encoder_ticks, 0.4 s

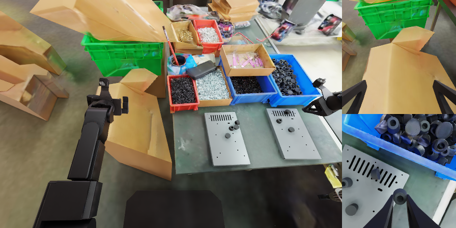R joints -53 42 25 -3 2 59 14, 578 -574 72, 32 14 -94, 44 -90 2, 20. L joints 5 -8 0 88 1 1 -36, 599 267 111, 83 9 -55, 3 -99 -12, 99. Torso joints 26. Base. Camera 218 26 625, 52 0 -86, 0 -100 1
1439,2523,2332,2017,2074,2718,2202,20,2101,1959,2048,3048,2059,2060,1633,99,26,0,0,2048

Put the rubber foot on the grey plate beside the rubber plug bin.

1425,2523,2332,2023,2085,2727,2201,15,2101,1959,2048,3058,2059,2060,1619,99,30,0,0,2048
